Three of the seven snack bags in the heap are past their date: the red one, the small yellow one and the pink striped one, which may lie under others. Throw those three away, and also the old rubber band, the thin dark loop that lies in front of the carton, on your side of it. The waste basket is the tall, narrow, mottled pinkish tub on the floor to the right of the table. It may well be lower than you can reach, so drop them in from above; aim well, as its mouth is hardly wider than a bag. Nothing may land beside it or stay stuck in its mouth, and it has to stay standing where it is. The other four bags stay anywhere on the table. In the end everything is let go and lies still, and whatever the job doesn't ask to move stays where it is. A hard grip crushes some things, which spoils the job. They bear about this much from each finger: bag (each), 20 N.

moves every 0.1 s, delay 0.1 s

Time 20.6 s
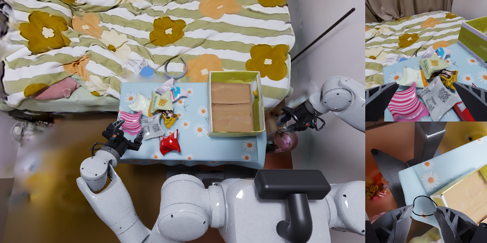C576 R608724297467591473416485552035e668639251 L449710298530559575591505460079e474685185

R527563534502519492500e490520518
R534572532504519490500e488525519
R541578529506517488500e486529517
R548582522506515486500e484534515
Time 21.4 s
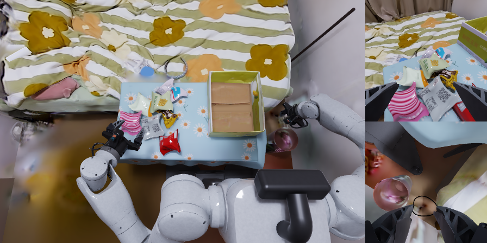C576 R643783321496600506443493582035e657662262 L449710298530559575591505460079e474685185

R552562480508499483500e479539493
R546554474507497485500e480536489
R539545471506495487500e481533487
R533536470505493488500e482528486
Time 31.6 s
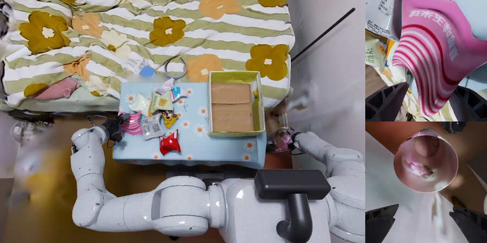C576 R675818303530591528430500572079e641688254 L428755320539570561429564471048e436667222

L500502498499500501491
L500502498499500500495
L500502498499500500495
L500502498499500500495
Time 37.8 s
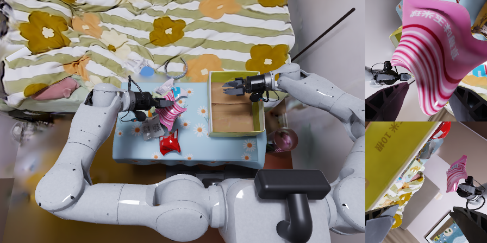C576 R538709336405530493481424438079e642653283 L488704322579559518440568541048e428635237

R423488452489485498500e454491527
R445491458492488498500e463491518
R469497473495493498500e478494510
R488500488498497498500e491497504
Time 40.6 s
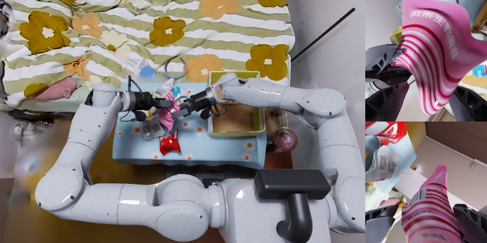C576 R488711311410532469489417446079e609656296 L488704322579559518440568541047e428635237

R496500498
R496500498
R497500499
hold
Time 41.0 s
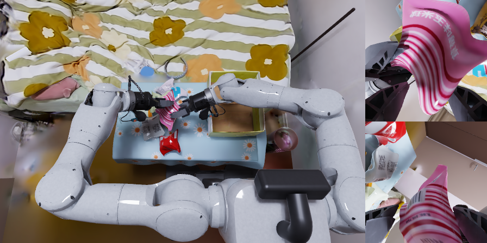C576 R487712310410532469489417446079e608656296 L488704322579559518440568541047e428635237

hold
hold
R499500499500500501495
R500500499500500501495
R500500500500500500491
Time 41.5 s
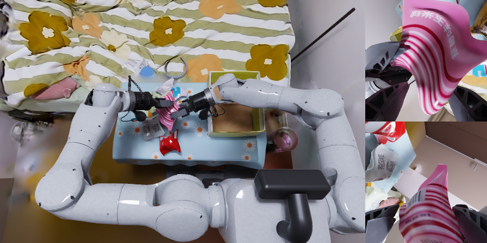C576 R486712310410531470489417446076e608657296 L488704322579559518440568541047e428635237

R500500500500500500491
R500500500500500500491
R500500500500500500491
R500500500500500500491
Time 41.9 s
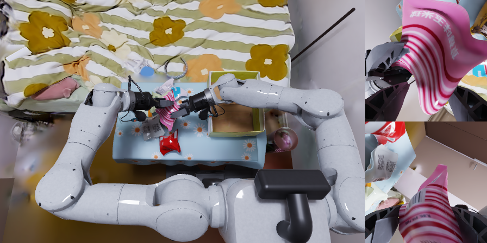C576 R486712310410531470489416446063e608657296 L488704322579559518440568541047e428635237

R500500500500500500491
R500500501500501500491
R500500501500501500491
R501500501500500500491
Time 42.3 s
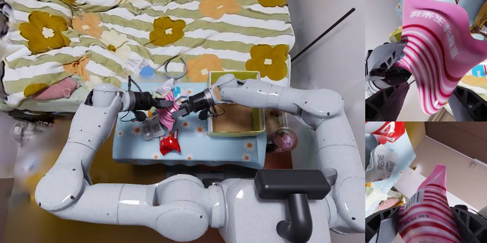C576 R486712310410532470489417446057e608657296 L487705322579559518439568541046e428635237

R501500501500500500495 L501500500500500500506
R501500501500500500495
R500501501500500500495
R500501501500500500506
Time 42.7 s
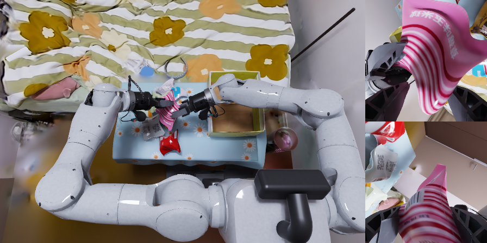C576 R486711310410531469489416446057e608657296 L487705322579559518439568541046e428635237

hold
hold
L500501500500500500533
L499502501500500500533
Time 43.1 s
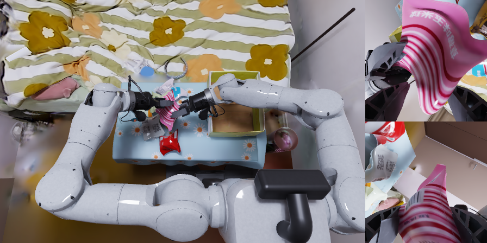C576 R486712310410531470489416446057e608657296 L488704322579559519440568541052e428635237

L498502501500500500520
R500499497 L497503500
R500499497 L497503500
L497503501
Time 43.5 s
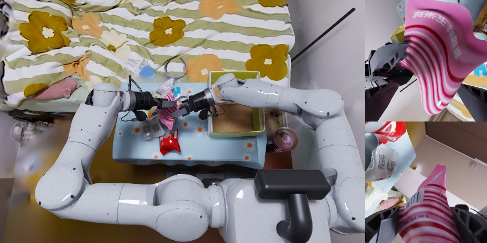C576 R486712310410531470489416446057e608657296 L488704322579558518440569542078e428635237

L482491497
L468478493
L462468501500496499500
L463467506500495498500
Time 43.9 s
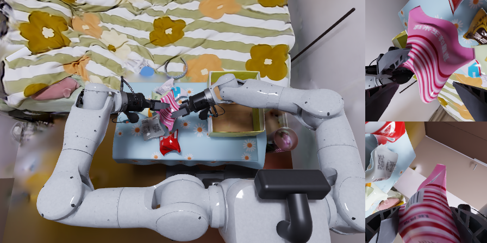C576 R486712310410531470489416446057e608657296 L480700319579559516440569540078e428639233

L477480506501497499500
L492493504
hold
hold
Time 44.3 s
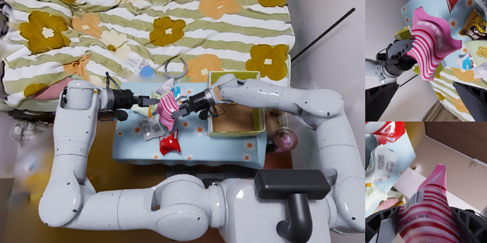C576 R487712310410531470489416446057e609657296 L472694320579558519440570538078e428641230

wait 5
R519487503499506501500
R539474506499511503500
R549466508498512504500
R547465506498511504500
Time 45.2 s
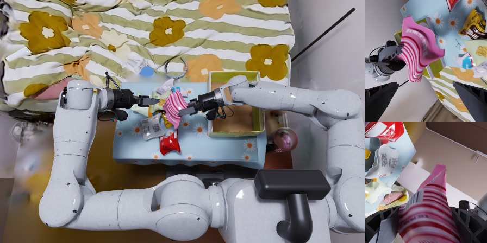C576 R497706312407529479485415449057e622654293 L472693320579558519439570538078e428641230

R547465506499512504500
R547466506498512504500
R548466506498512504500
R548466507499512504500
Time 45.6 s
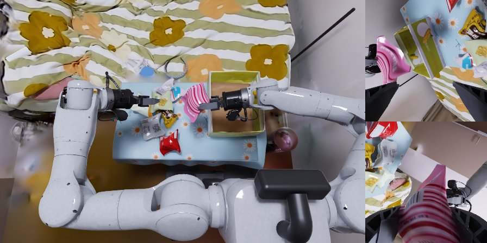C576 R516692314403524495481413454057e644648283 L472693320579558519439570538078e428641230

R548466506499512504500
R547466507498513504500
R547466507498513504500
R548466507499512504500
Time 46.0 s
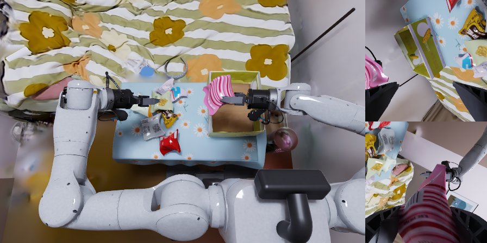C576 R536679317402518512478411461057e660642266 L472693320579558519439570538078e428641230

R548466507499512503500
R548466507499512503500
R548466507500512504500
R548466508499513504500
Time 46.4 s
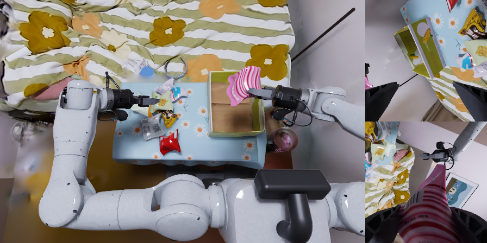C576 R556666319405514528476409467057e670637245 L472693320579558519439570538078e428641230

R548466507499513504500
R548466507500512503500
R548467507499512503500
R549466507499513503500
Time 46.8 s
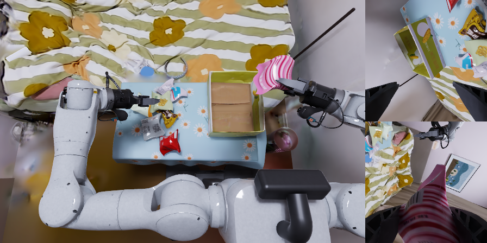C576 R575653322411510544476406474057e672635225 L472693320579558519439570538078e428641230

R529479504500508502500
R508492501
hold
hold
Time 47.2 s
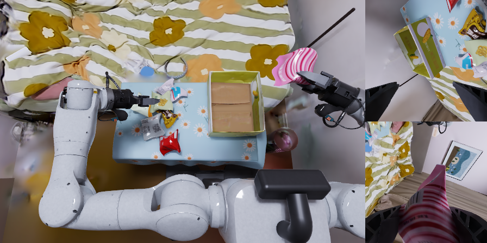C576 R585646323415509552476406477057e671635216 L472693320579558519439570538078e428641230

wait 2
R502501503e500500502
R506509510498502499500e501499506
R513522520495505498500e502499511
R519535529492507498500e502499517
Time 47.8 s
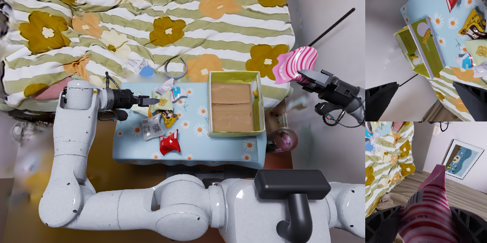C576 R587648326417510554475406479057e671635218 L472693320579558519439570538078e428641230

R525549535490509498500e502499523
R530562539487511496500e502500527
R535577539485513494500e501503531
R539589537484514493500e499507534
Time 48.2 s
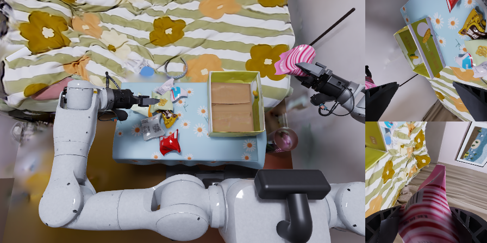C576 R599668341426522564469405497057e672635227 L472693320579558519439570538078e428641230

R543604530482514491500e497511537
R546614522482514489500e494516538
R548621511481514486500e492521538
R550626498480513484500e489526536
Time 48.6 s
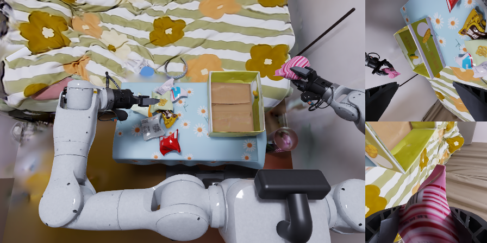C576 R618709354446547570458413526057e670640241 L472693320579558519439570538078e428641230

R550626485481512483500e485531533
R551624473482511482500e482535530
R550618462482509481500e479539525
R549609454483507479500e477541520
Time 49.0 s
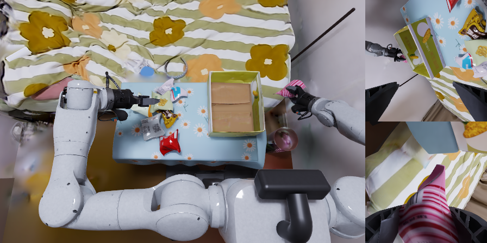C576 R640758348474574562446436555057e664653254 L472693320579558519439570538078e428641230

R545598448485506479500e475542514
R540586444487504479500e474542509
R536573443488502480500e473541504
R531561445489501482500e473539499
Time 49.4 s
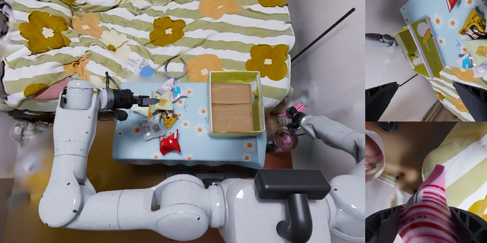C576 R659795329504588548437465569057e654669260 L472693320579558519439570538078e428641230

R527550449491500483500e473536496
R522540454493499485500e474532493
R516532460495499487500e476528491
R512524466496499488500e479523491
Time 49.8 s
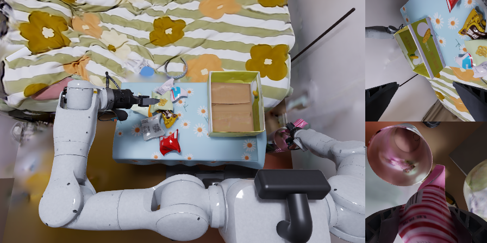C576 R670813311526589538432488572057e644682259 L472693320579558519439570538078e428641230

R507518472496499491500e483518492
R505512480497499494500e488512493
R503507488499499496500e493507496
R500503494e497503498
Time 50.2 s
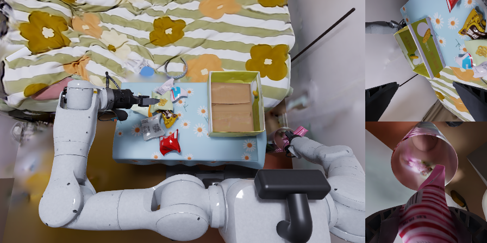C576 R674819302536587535431499572057e638689256 L472693320579558519439570538078e428641230

R499502498
hold
hold
R497501499
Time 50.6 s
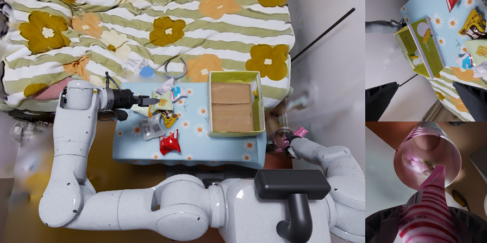C576 R674820301537586535431500572057e637690255 L472693320579558519439570538078e428641230

R498501499
hold
hold
hold
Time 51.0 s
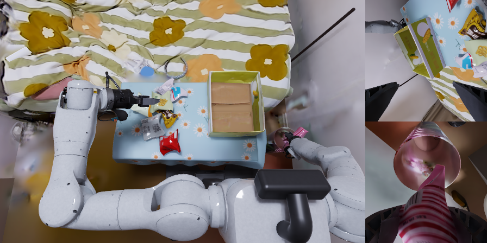C576 R674820301536586535430500572057e637690255 L472693320579558519439570538078e428641230

hold
R499500500500500500523
R499500500500500500523
R500500500500500500513
